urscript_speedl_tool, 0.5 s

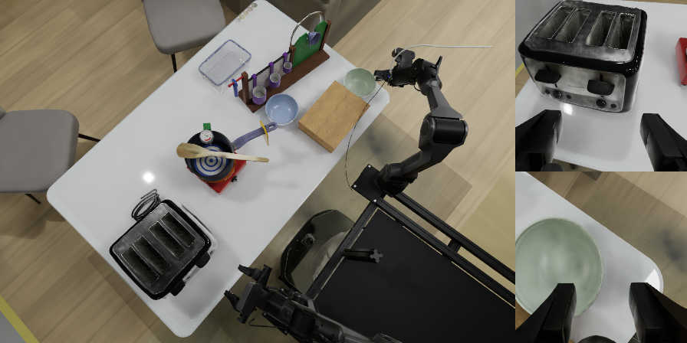R 489 1035 627, -12 91 39, 98 18 -11, 38. L -60 914 -90, -77 53 37, 48 9 88, 60. Camera 1154, 0 97 25, 100 0 0

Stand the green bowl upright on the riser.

speedl(in_tool([0.000, 0.001, -0.001, 0.00, 0.00, 0.01]), a=5) # right
rq_move(142) # right
speedl(in_tool([0.000, 0.000, 0.000, 0.00, 0.00, 0.00]), a=5) # left
rq_move(77) # left
